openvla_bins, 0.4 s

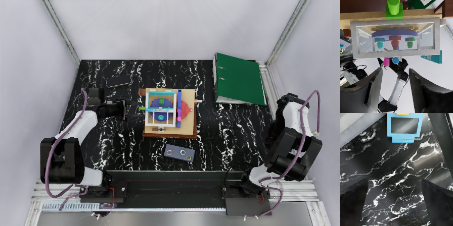R 454 124 928, 30 68 67, -52 71 -48, 85. L -139 -14 931, 74 -6 67, 2 -99 -12, 44. Camera 968, -1 -51 -86

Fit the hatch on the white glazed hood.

135 151 132 125 137 128 251 128 128 128 128 128 128 130
